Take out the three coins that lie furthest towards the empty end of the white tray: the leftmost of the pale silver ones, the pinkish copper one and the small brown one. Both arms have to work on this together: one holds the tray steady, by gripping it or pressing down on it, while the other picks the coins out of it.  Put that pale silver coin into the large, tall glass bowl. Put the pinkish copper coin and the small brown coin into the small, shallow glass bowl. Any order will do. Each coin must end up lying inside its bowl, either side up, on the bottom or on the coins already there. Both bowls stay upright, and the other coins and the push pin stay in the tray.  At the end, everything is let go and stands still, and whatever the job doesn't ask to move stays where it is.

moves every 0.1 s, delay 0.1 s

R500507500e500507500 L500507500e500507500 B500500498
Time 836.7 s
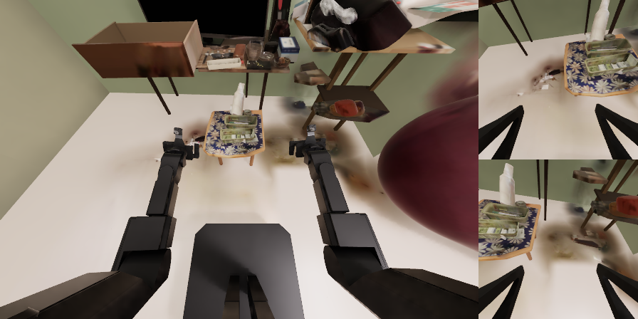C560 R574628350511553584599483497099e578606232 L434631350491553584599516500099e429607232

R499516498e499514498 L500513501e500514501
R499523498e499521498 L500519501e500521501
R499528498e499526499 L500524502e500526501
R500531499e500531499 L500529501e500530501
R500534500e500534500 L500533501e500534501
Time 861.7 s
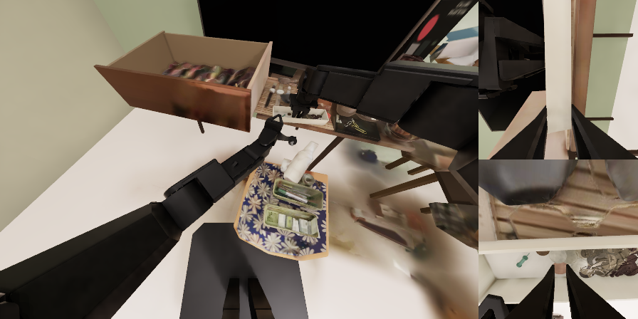C559 R563607367500600501599500489015e599531306 L545603366545501589500600499030e461591279

R500505497 L496499502
R500505497 L497499502
R500505497 L497499502
R499504497 L497499502
R499504497 L497499502
R500504498 L497499502
R500504498 L497499502
R500503498 L497499502
R499503497 L497500501
R500504497 L498500501
R500504498 L498501501
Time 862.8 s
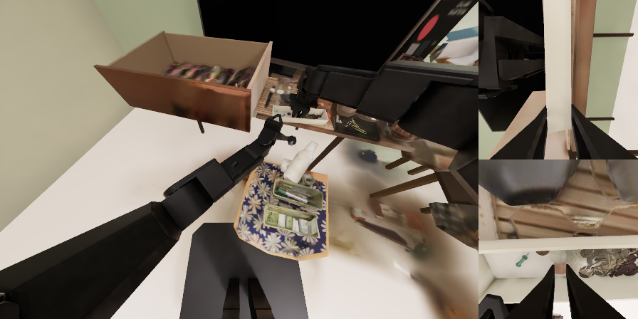C559 R563607367500600502599500489015e599530306 L545603367546500589500600500030e461591279

R500504498 L499501501
R500504498
R500503498
R500503497
R500493500
R501482502
R502469505
R503458510
R518458511504501500500
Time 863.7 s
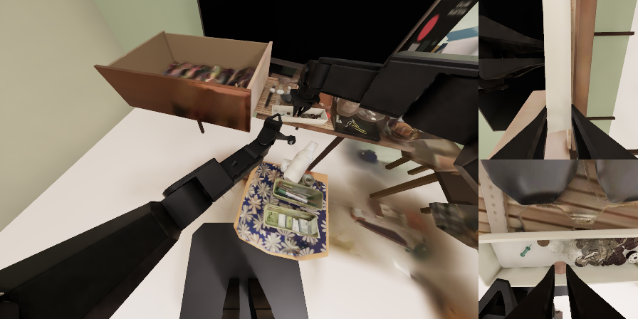C559 R562597368500600500599500490015e601525305 L544603367545500589499600500030e461591279

R533464510505503499500
R555470507506505499500e531476482
R566470509508505499500e534476478
R571470508508506498500
R570473508509507498500
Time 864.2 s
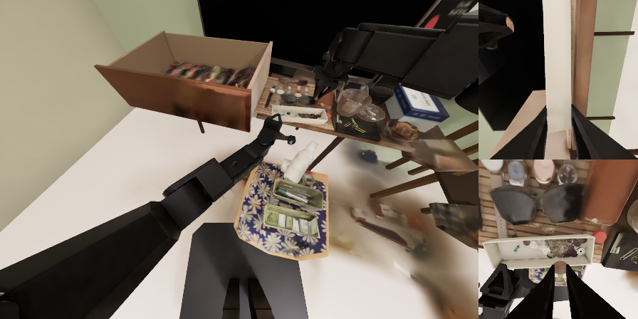C559 R584580373501599511599500486015e611515299 L544603367545500589499600500030e461591279

R570482505509506498500
R575486503509507498500
R579493500509509498500
R578496499510509498500
R576500497509508498500
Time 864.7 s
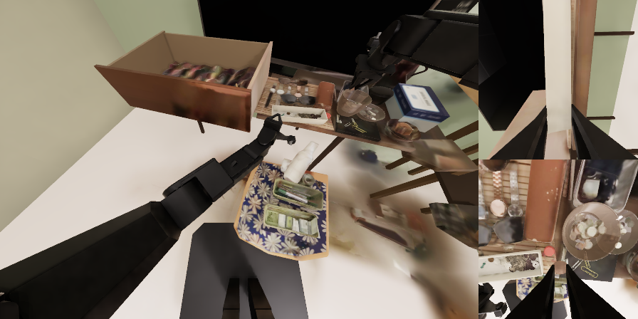C559 R616574377507596528598499480015e623512289 L544603367545500589499600500030e461591279

R577503495509508498500
R576507493508509498500
R575506492507509499500
R559503494505508499500e509511490
R545502493504507499500e506510493
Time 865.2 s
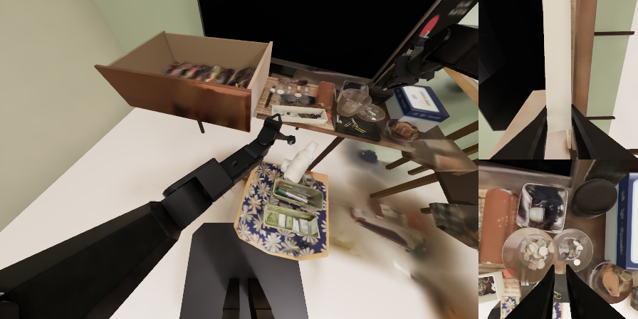C559 R647575377514590540596498472015e630514282 L544603367545500589499600500030e461591279

R522503495503504502500
R513502495500503501500
R508500496
R507500497
R506500497
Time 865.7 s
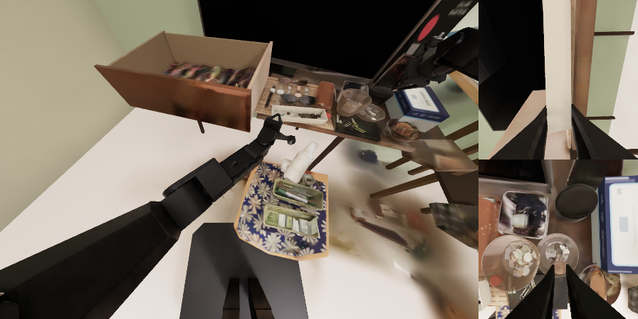C559 R651576376514590542595499470015e630516281 L544603367545500589499600500030e461591279

R506500497
R506500497
R506500497
R506500497
R506500497
R505501497
R504502497
R501502499
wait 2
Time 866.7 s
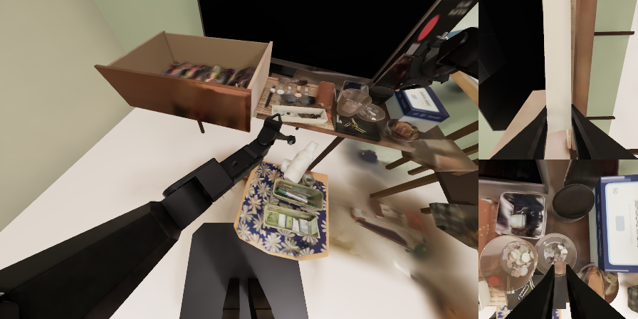C559 R652575376514590542595499469015e631517281 L544603367545500589499600500030e461591279

R501510502502501500500
R501519504504501499500
R499535503502500499500
R497542503501499500500
R495545503
R491544505
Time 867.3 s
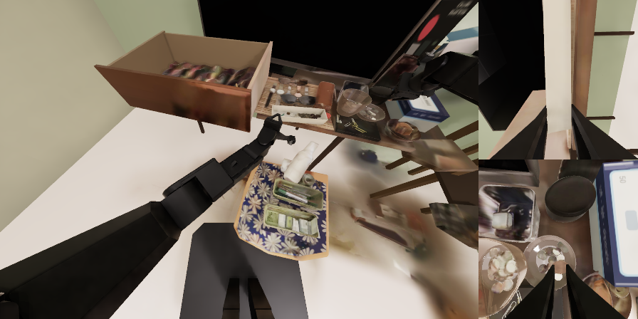C559 R655588376516587546595499468015e630522282 L544603367545500589499600500030e461591279

R492536504
R494528503
R496514503
R495505504
R492501505501499501514
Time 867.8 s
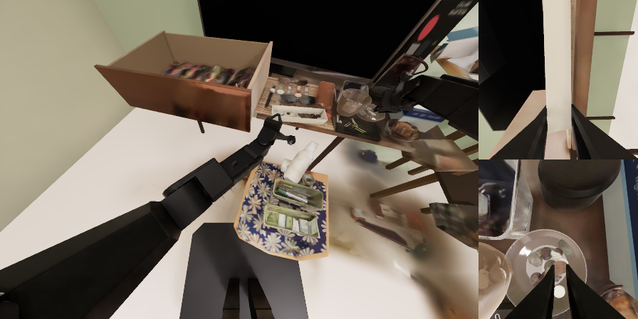C559 R655601376516588545595499468015e626529286 L544603367545500589499600500030e461591279

R491501506501499501511e499505501
R490501505500499501507
R489503505
R489503505
R489503505
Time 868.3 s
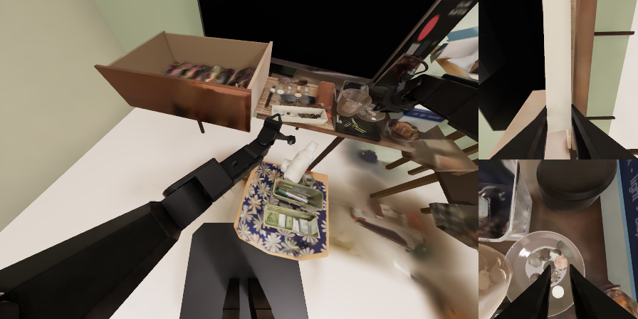C559 R656600376516587546594499467025e626529285 L544603367545500589499600500030e461591279

R490503505
R490503505
R490503505
R490503505
R490503505
R490503505
R490503505
R492502504
R496502502
R499501500
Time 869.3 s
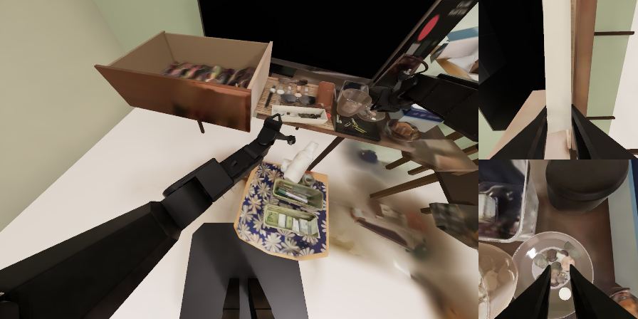C559 R653601377515588546595500469025e626529286 L544603367545500589499600500030e461591279

hold
R499490500
R499479500
R499456501
R504434502
R496427502502499499500
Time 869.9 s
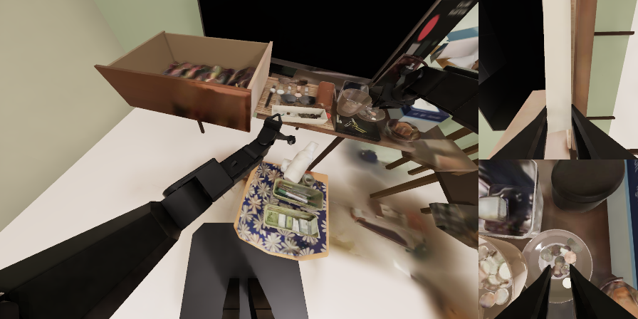C559 R652593377514589543595500468025e627526284 L544603367545500589499600500030e461591279

R483435501500498500500
R454464501495493501500e504490495
R437487501492492501500e496500505
R424502501491492504500
R417506503490491503500
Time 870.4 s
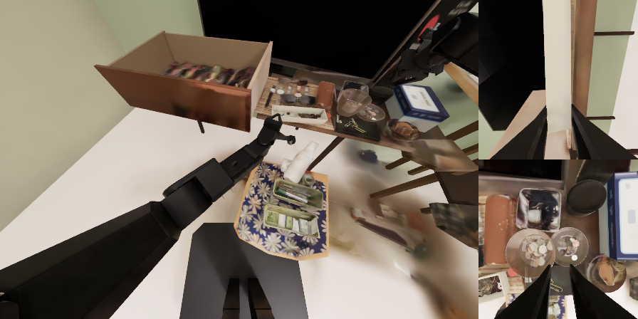C559 R638571376512593536595499469025e630517281 L544603367545500589499600500030e461591279

R418505503490490503500
R423505501490491503500
R428507499491493502500
R429509497491493502500
R429516494492492501495
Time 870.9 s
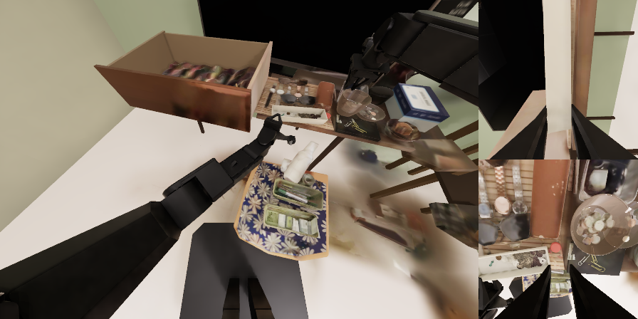C559 R598577375503599516598500479025e618519294 L544603367545500589499600500030e461591279

R432522493493493500495
R434525490492493501492
R435531487491493501492e466506523
R453531490493495500492e471505517
R472528494497495498495
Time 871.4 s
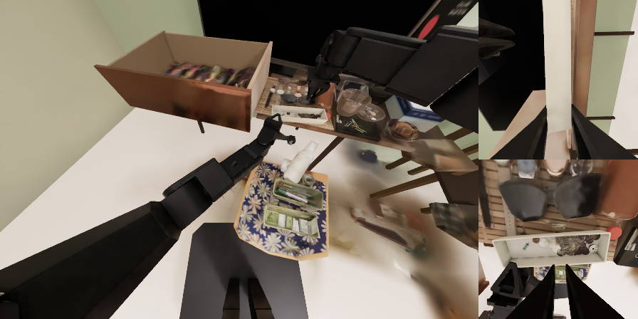C559 R569587371499600505599502487013e606522303 L544603367545500589499600500030e461591279

R490528497499499499495
R500535496498501499495
R502533498
R500527499e492509503
R500515500e494502503
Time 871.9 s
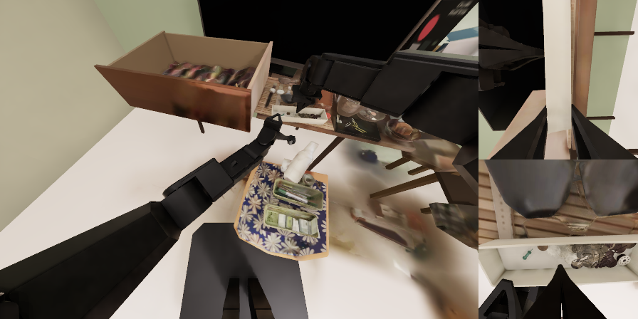C559 R563601370500600503599501489000e600528306 L544603367545500589499600500030e461591279

R504506500
R503501501
hold
hold
hold
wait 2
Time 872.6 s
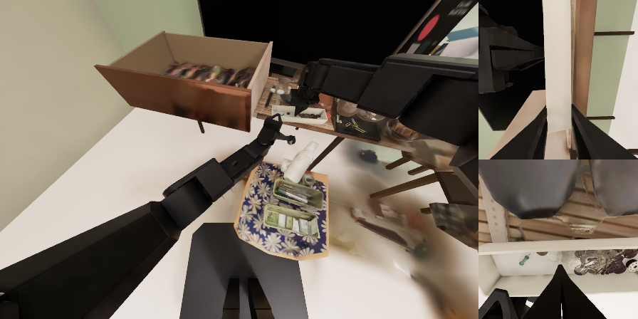C559 R563603370500600502599500489000e598529306 L544603367545500589499600500030e461591279

hold
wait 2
R498502504
R497504507
R496506507
R497507506
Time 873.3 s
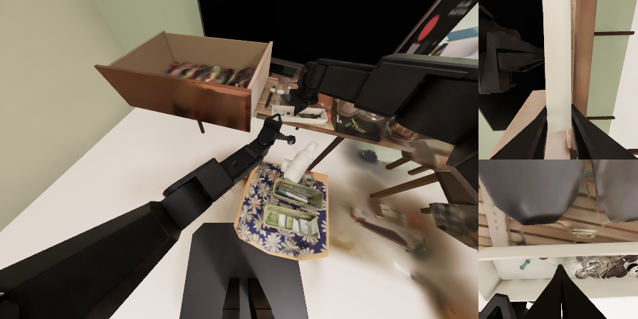C559 R563604372500600502599500489000e597529307 L544603367545500589499600500030e461591279

R500507503
R501508501
R501510498
R500510498
R499509497e497501501
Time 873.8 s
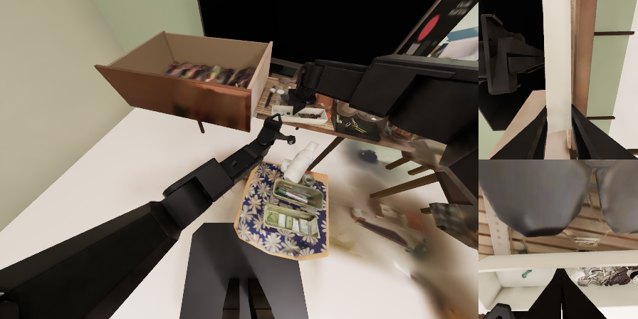C559 R563605374500600504599500489000e594530308 L544603367545500589499600500030e461591279

R499508497e498500501
R500506497
R500506497
R498506494
R495506491
R493506489
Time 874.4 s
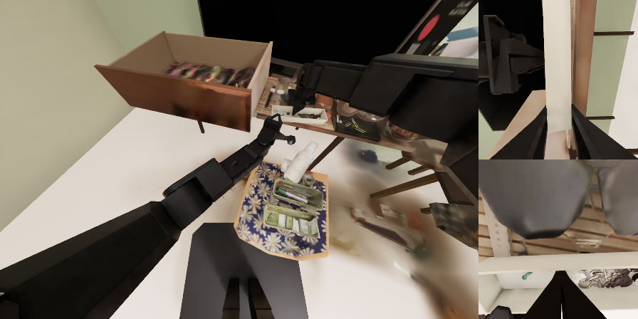C559 R562606374501600504599500487000e594529308 L544603367545501589499600500030e461591279

R491506487
R491506486
R491506486
R493506487
R495505487
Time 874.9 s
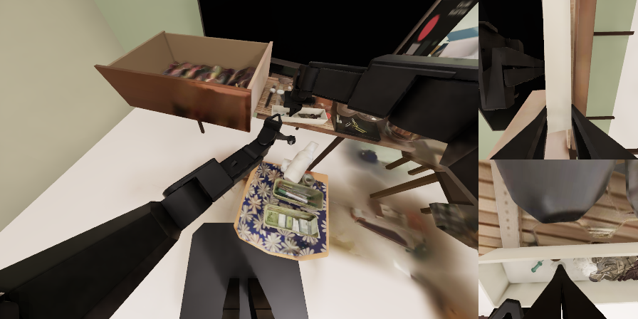C559 R558606371501600504599499489000e594529308 L544603367545501589499600500030e461591279

R498496492
R502488497
R505480502
R506475505
R505481505
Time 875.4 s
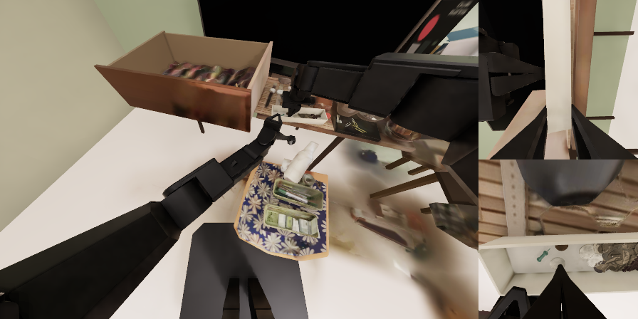C559 R556603368501600502599499490000e594528308 L544603367545501589499600500030e461591279

R505491502
R506505499499501501500
R507513499498501501500
R507512499498501500528
R506507499498502500528
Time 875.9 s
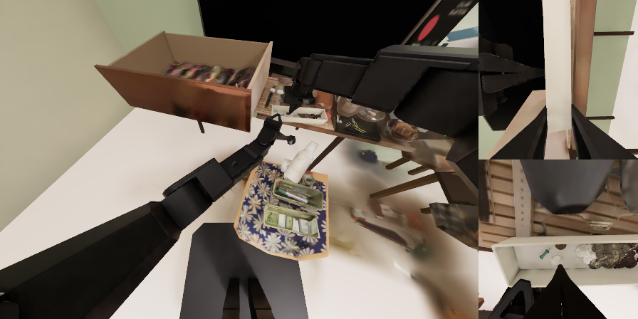C559 R557602370500600502600500490005e594526309 L544603367545501589500600500030e461591279

R502500500500501501519
hold
Re500496501
Re500496501
R503498501
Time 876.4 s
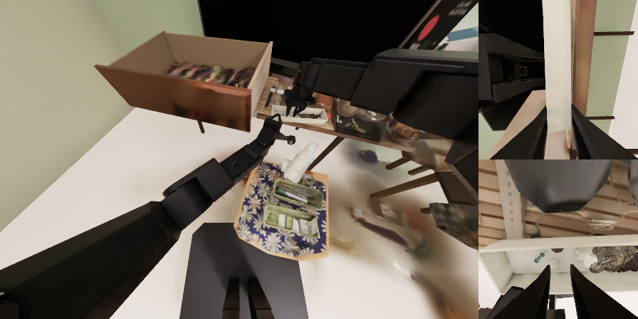C559 R558604369500600500599500489027e594527308 L544603367545501589500600500030e461591279

R500495503
R500495503
R501495502
R500495502
R500495502
R500496502
R500496502
R500496502
R500495502
R501496502
R500496502
R500496502
R500496502
R496494501
R492492500
R492493500
R492496500
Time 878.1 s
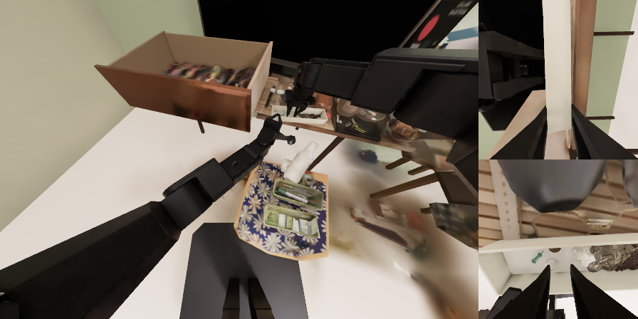C559 R558603369501600500599500488027e594527309 L544603367545501589500600500030e461591279

R494497499
R496497500
R496497500
R496497500
R496497500
R496497500
R496497500
R496497500
R497498501
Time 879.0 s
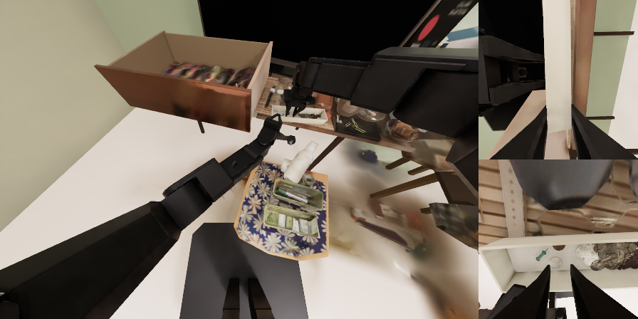C559 R557603369500600500599500489027e594526309 L544603367545501589500600500030e461591279

R499499501
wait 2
R497503499
R495506498
R493509497
R493510497
R496511496
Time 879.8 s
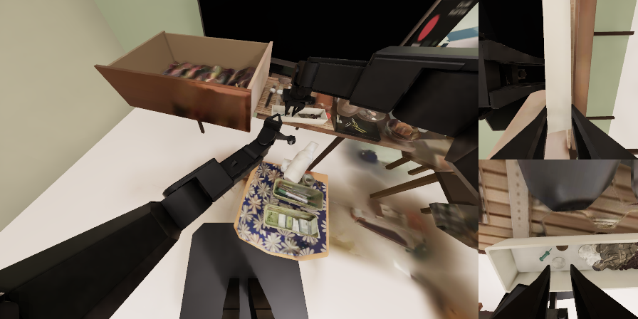C559 R556603369501600502599500489027e593526309 L544603367545501589499600500030e461591279

R498512496
R499511497
R499511498
R499508498
R500506498
